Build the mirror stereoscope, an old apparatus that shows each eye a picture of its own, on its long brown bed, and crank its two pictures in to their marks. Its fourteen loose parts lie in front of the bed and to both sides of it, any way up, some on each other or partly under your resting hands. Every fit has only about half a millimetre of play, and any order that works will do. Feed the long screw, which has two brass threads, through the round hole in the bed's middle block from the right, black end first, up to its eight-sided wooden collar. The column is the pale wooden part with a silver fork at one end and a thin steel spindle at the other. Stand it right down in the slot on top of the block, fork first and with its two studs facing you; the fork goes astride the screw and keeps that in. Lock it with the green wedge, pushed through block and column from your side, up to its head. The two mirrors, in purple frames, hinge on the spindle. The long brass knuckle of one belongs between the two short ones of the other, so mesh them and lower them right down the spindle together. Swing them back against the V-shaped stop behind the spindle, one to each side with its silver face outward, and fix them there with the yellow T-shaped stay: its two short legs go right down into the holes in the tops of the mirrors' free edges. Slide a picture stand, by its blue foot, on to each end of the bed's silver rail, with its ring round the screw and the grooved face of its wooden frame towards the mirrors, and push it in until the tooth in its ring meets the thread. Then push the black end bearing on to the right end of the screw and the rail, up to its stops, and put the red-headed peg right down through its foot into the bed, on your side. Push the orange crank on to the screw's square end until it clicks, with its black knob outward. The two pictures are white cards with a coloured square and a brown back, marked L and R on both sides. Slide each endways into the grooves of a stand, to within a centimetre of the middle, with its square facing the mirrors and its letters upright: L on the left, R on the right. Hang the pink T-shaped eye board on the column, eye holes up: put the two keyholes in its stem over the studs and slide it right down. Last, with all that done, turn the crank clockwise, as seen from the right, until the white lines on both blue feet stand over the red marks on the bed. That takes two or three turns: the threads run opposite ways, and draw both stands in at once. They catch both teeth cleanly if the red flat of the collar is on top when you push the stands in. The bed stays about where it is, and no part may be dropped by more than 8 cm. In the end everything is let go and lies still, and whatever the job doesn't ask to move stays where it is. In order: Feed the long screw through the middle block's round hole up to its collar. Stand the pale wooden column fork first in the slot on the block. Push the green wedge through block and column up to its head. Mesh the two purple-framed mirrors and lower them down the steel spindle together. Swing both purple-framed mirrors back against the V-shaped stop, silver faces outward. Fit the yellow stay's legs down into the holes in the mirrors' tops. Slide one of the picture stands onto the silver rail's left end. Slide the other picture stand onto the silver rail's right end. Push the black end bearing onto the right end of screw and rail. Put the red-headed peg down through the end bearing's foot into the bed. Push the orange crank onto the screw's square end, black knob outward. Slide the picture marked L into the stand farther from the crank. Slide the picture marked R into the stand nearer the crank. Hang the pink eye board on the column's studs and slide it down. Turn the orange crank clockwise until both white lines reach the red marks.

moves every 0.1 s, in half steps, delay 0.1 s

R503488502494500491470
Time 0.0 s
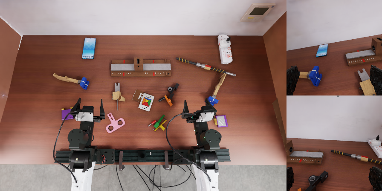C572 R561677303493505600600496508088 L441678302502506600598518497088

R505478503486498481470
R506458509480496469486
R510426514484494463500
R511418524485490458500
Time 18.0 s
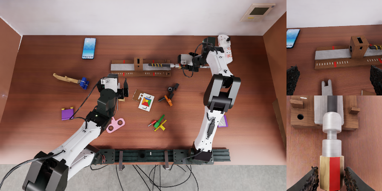C572 R557718368448583522500475597029 L469684331509536593600499491088

R468484498 L563522542497494493500
R471484500 L564524541499494494500
R484484499 L564528538500492493500
R493484500 L564532533500492493500
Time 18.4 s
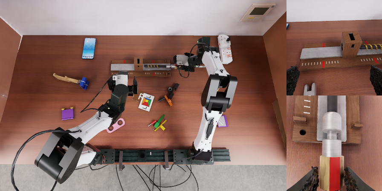C572 R552718367447582521497474596029 L479691337509540591600498492088

R500484500 L564536531500494493500
R502484501 L563540525502494494500
R502484501 L562544522501494496500
R502484501 L563546518499494497500
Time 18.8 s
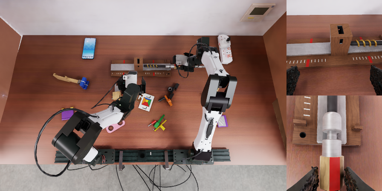C572 R551718367447582521498474597029 L489700340508543590600497493088

R502486501 L559546516501494496500
R502486501 L554542512503494495500
R503488502 L547540509503494495500
R503492502 L539532507502494497500
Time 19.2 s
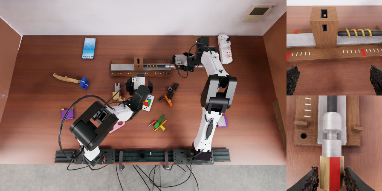C572 R551716367449583521497474596029 L498710341508545589600497493088

R502496501 L529516507502494497500
L526510508505494496500
L524510507505496496500
L523516506
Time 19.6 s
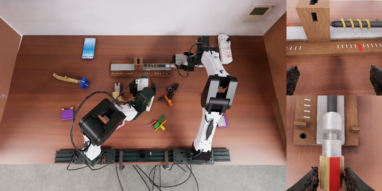C572 R551716367449583522497473596029 L501715341507545589600497494088

L521514504
L521508504
L523506506
L523508506
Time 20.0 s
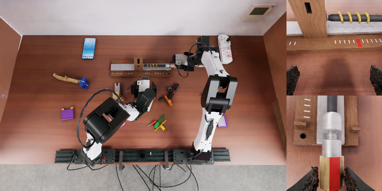C572 R551716367449583522497473596029 L503718341507545589600497494088

L521508504
L517504504
L514498507
L513496509
